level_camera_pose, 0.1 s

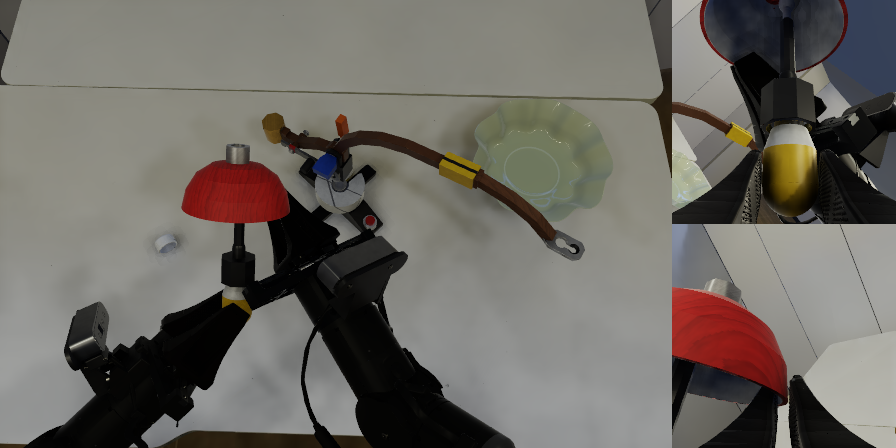R -55 500 224, -52 -13 85, 74 42 52, 4. L -100 526 129, 73 -27 63, 28 -72 -63, 27. Camera 863, 0 93 38, 100 0 0
R486625306448487585574542552004 L475631282573473563528428437027

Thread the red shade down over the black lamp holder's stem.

R487623306449486585574543551000 L475631282573473563528428437016
